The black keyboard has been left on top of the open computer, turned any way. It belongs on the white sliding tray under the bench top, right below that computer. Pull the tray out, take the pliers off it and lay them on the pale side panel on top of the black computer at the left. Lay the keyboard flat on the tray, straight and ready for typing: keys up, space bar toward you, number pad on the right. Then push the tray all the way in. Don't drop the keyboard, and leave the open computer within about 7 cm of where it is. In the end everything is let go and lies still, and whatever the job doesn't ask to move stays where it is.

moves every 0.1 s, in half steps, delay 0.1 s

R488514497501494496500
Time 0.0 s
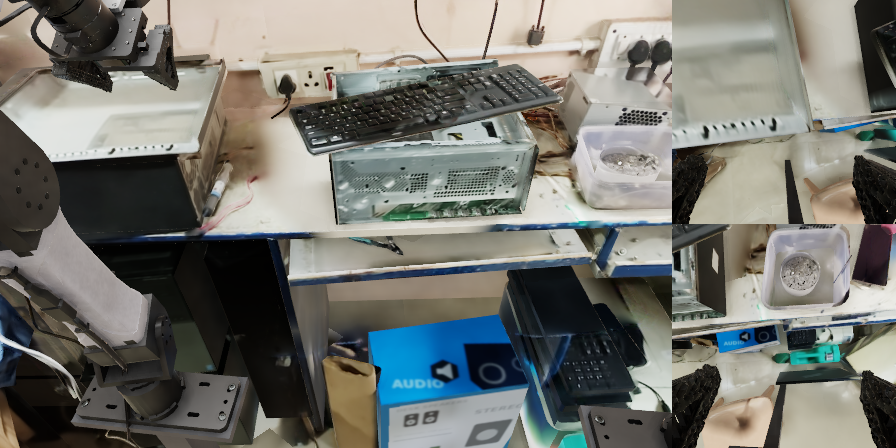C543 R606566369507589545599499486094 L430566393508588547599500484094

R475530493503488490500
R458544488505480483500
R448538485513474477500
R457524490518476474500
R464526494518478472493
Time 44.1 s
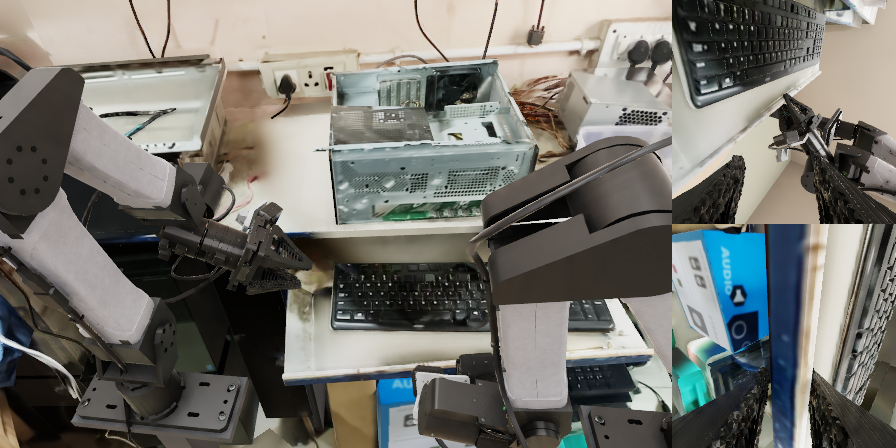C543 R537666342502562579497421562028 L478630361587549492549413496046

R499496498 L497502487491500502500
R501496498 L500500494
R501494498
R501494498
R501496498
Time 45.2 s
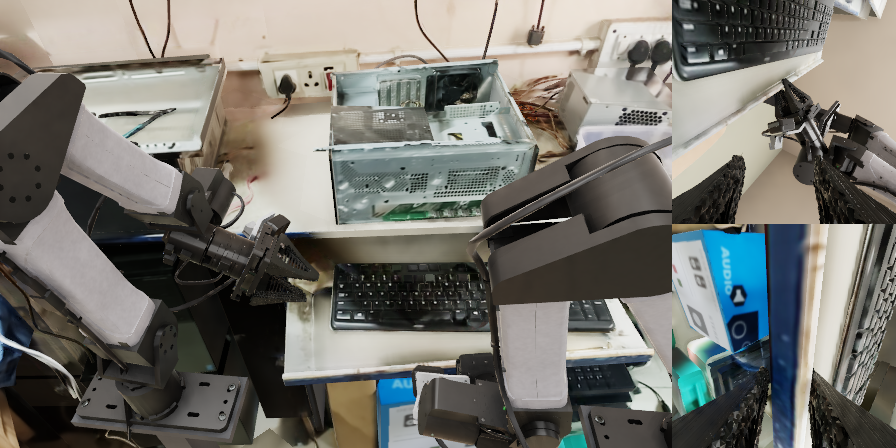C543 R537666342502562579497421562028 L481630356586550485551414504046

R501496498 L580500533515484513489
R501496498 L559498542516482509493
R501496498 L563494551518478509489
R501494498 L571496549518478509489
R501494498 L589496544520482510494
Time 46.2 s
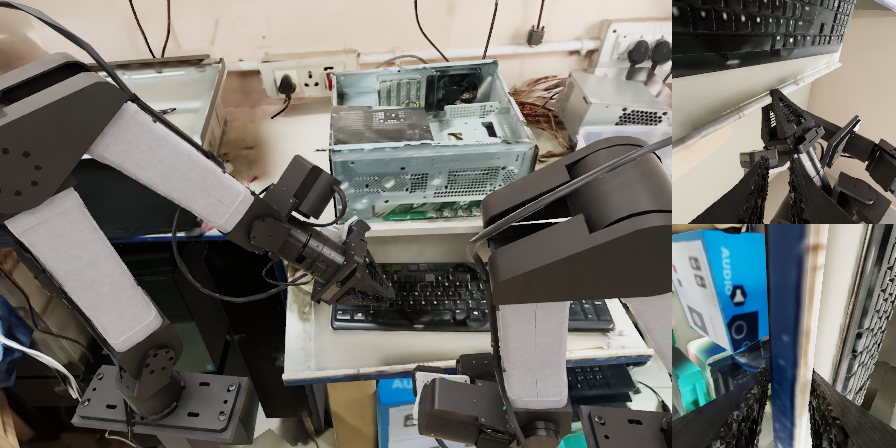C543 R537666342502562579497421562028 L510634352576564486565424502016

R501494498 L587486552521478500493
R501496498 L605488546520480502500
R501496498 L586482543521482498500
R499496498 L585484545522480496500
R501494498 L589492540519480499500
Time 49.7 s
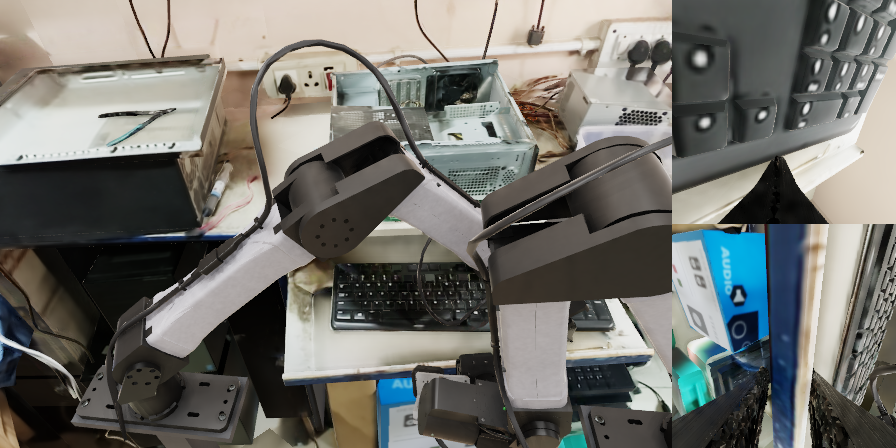C543 R537666342502562579497421562028 L577662352558582497582443508000

R499494498 L514500566517490492500
R501496498 L508476552519490493500
R501496498 L503448540518490495500
R501496498 L493424533519490493500
R501496498 L480400526519490493500
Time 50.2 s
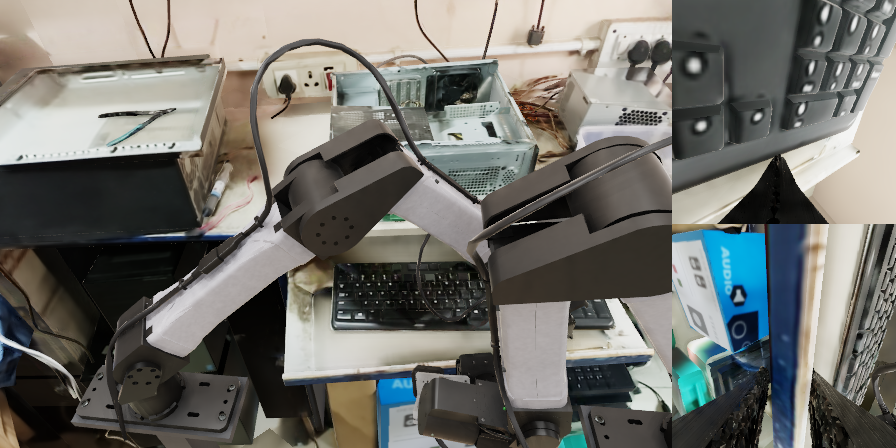C543 R537666342502562579497421562028 L577662353557582496582443508000

R501494498 L465386528518490486500
R501496498 L459384534518492480500
R501496498 L459404536518492480500
R501496498 L458416544519494476500
R501494498 L460420545518496472500
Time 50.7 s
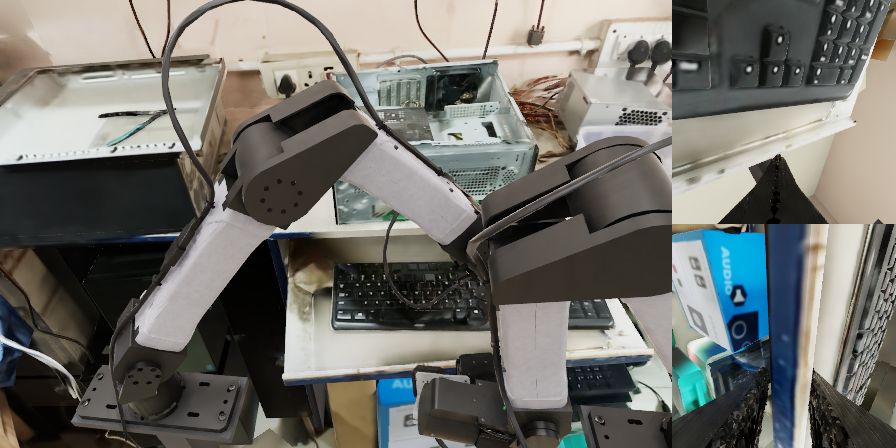C543 R537666342502562579497421562028 L563651352556583497583445509000

R501494498 L457418542518498472500
R501494498 L462408539517500468500
R501496498 L464404538518502466500
R501496498 L461408535518504466500
R501494498 L457414534517504468514
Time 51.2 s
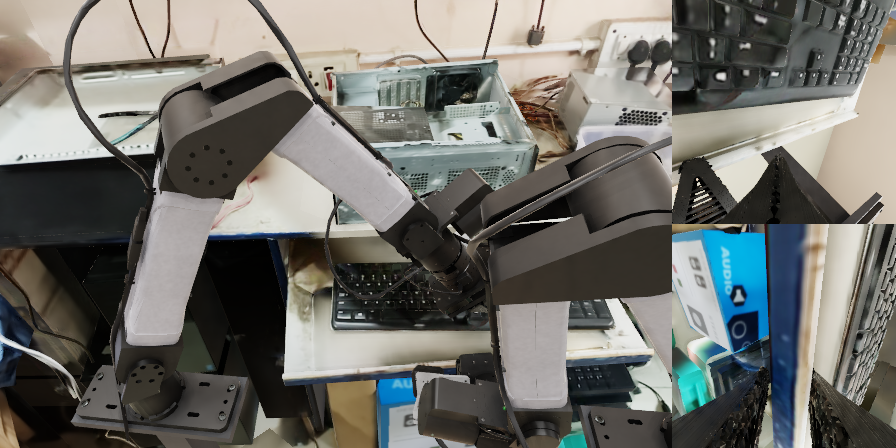C543 R537666342502562579497421562028 L546645354559580498580441509000

R501494498 L455420533517504468507
R501496498 L454422531517504468500
R501496498 L452426530517506468500
R501496498 L450428530517506469500
R501496498 L448430529517506469500
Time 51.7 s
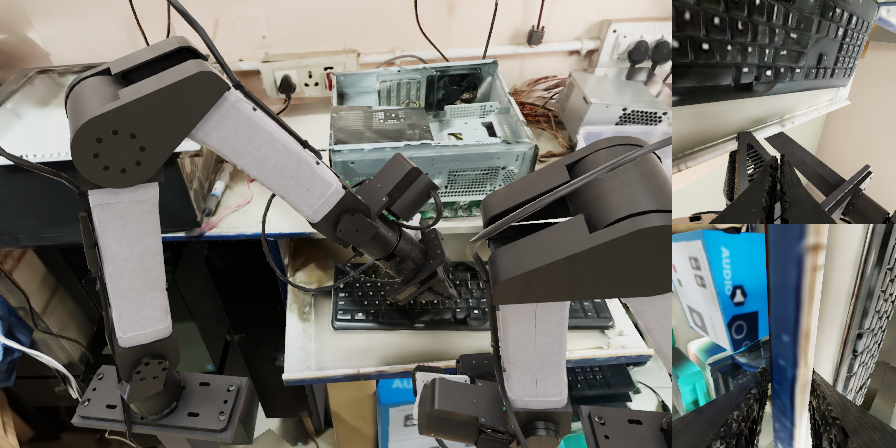C543 R537666342502562579497421562028 L530638356566575497575435508005

R501496498 L447436527517506469510
R501496498 L443440525518506472510
R501496498 L442446523518508472506
R501494498 L440448522518508472510
R501494498 L436454519518510474510
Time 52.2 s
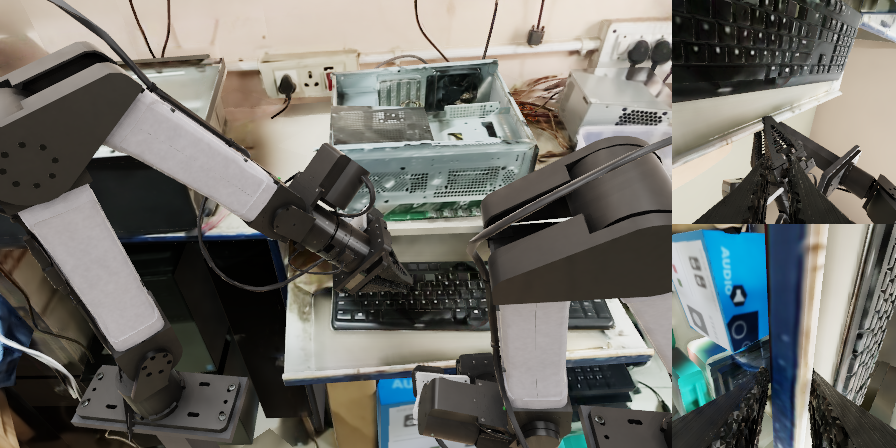C543 R537666342502562579497421562028 L513633358572569496569428507016

R501496498 L433460516517510478506
R501496498 L430466513516512480511
R499494498 L425472508515512483511
R501494498 L424478504513514485506
R501496498 L430482497513514485508
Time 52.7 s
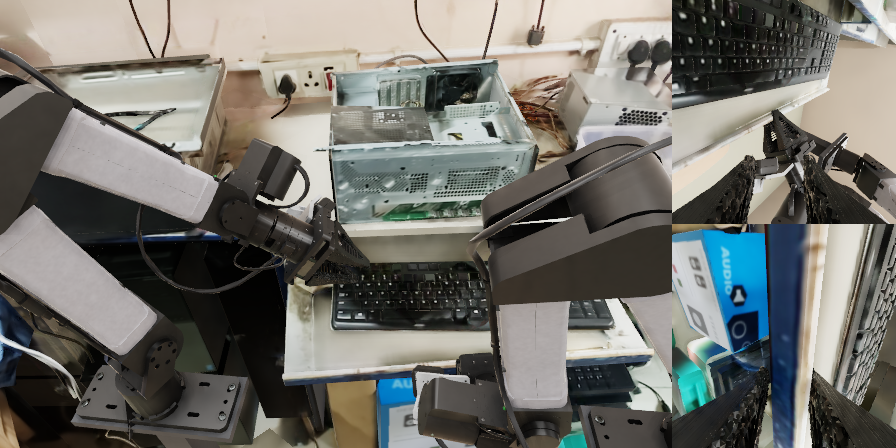C543 R537666342502562579497421562028 L497628361579561498561421505033

R501496498 L440484493512514487507
R501496498 L451488490512514489500
R501496498 L463488492511514491500
R501496498 L471488494512512493506
R501496498 L476488497512510493506
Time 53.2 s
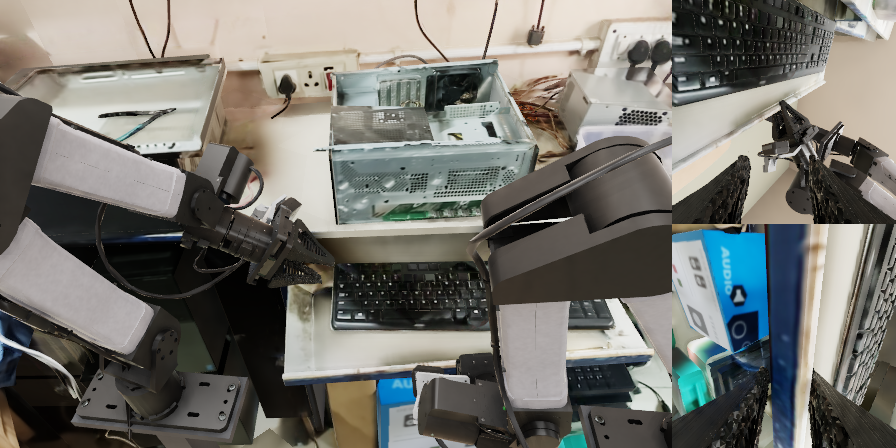C543 R537666342502562579497421562028 L485627361582556495557418504040

R501496498 L479486500512508495500
R501496498 L482486505512508495500
R499494498 L485484508512506495500
R501496498 L486484513514506494500
R501496498 L485484515514506496500
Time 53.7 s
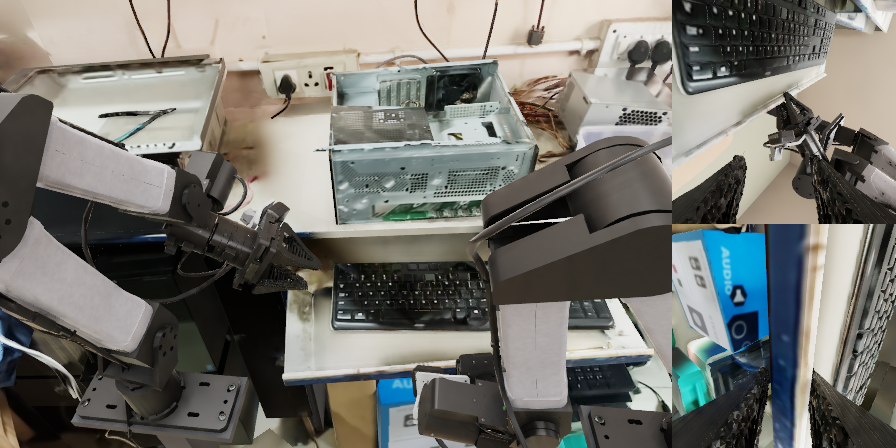C543 R537666342502562579497421562028 L481627359583555493555416502044

R499494498 L491484516514504496500
R501496498 L498486514511504497500
R501496498 L501488513509504496500
R499494498 L502488515509502498500
R501496498 L501490517509502498500
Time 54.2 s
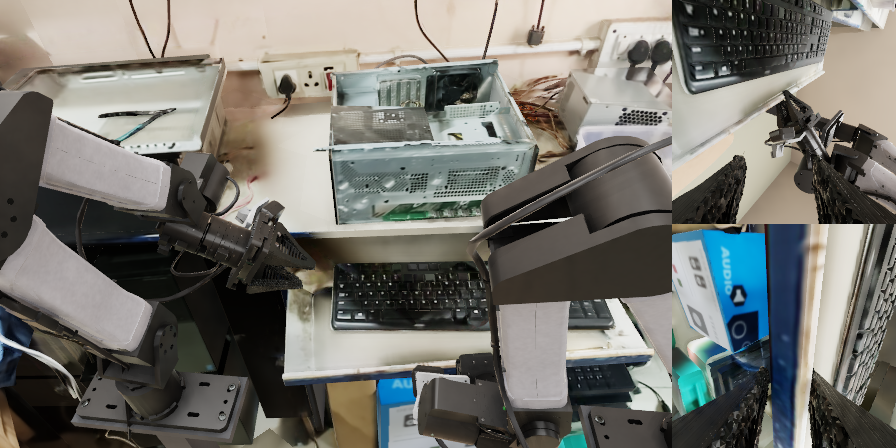C543 R537666342502562579497421562028 L479627359584554493554416500044

R501496498 L501490517509502498500
R501494498 L502492515509502498500
R501496498 L502494509
R501496498 L501498504
R499494498 L499498504
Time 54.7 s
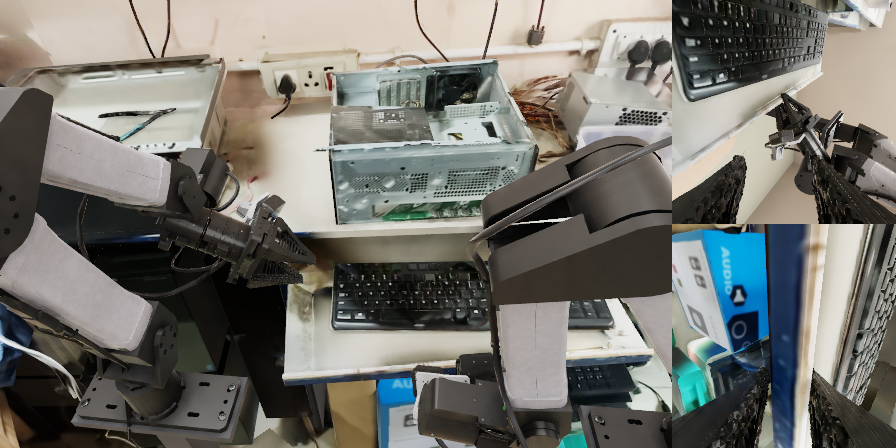C543 R537666342502562579497421562028 L479625361584553494553415496044

R501494498
R501496498
R501496498
R501494498
R501494498
R501496498 L513502497499498502500
R499496498 L526504497
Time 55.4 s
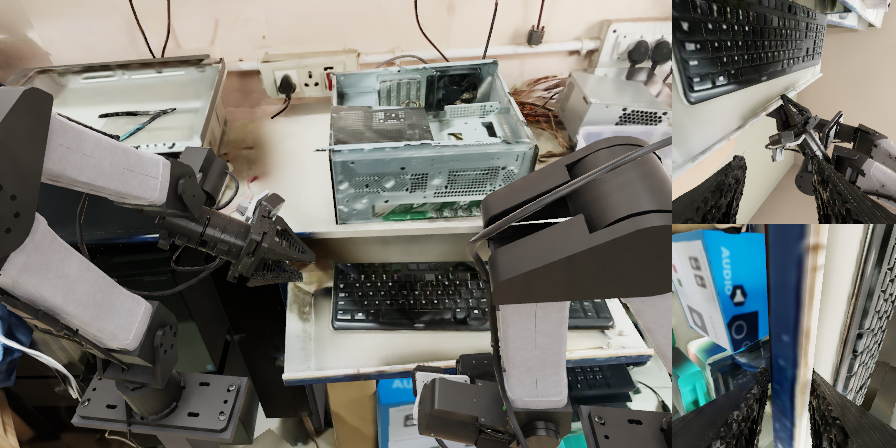C543 R537666342502562579497421562028 L479625361584553494553415496044

R501496498 L551506498498496506492
R501496498 L568512501502492509492
R501494498 L579516506503488511486
R501496498 L583516515506482514490
R501496498 L576514526507478512494
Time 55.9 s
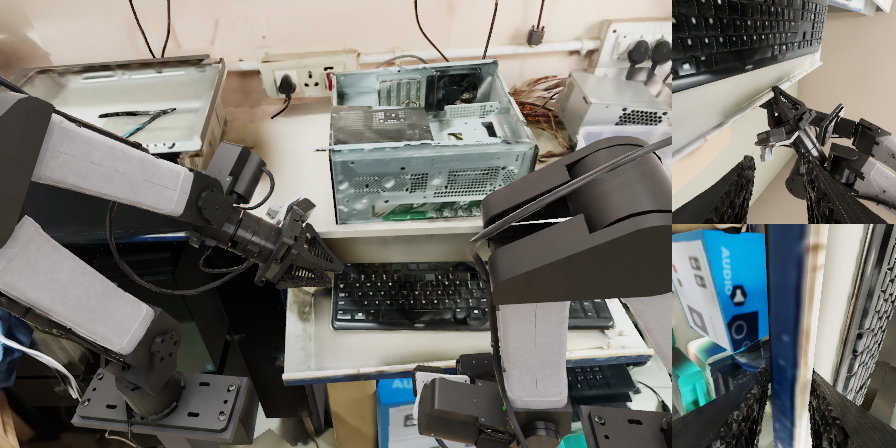C543 R537666342502562579497421562028 L491626357583555488555416495031

R501496498 L579518531507474512489
R499494498 L583512538509472511489
R501496498 L595504539512474510494
R501496498 L570492545516476502500
R501496498 L571494543516476502492
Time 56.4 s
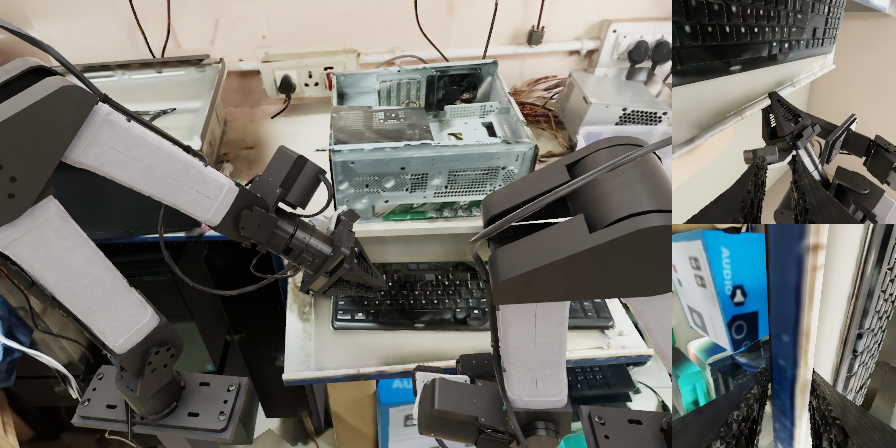C543 R537666342502562579497421562028 L506630354577562488563422499018

R501494498 L575500536513476504492
R501496498 L593504530513478506495
R501496498 L572498531512480501500
R501496498 L569498534512478501500
R501494498 L575504529512480501500
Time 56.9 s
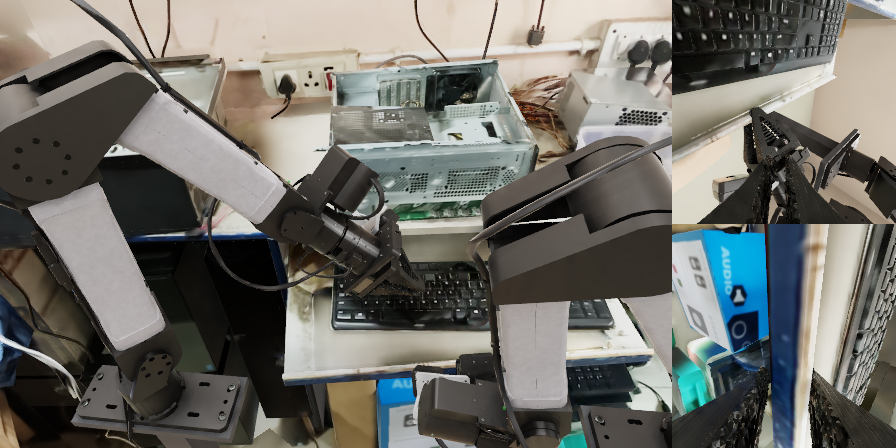C543 R537666342502562579497421562028 L520632355574566491567426500011

R501494498 L592510526512480503500
R501496498 L571504520512484501500
R501496498 L570504524512480501495
R501494498 L575508523512480501495
R501496498 L590516519512480503500
